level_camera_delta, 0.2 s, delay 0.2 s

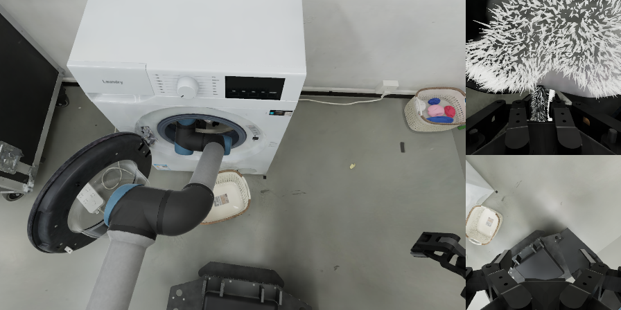R 345 462 -38, 1 100 0, 72 -1 -69, 85. L -195 1077 610, -8 84 53, 51 49 -71, 11. Camera 1374, 0 94 34, 100 0 0

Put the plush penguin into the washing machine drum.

R498506503500499500500 L498500500500500500513
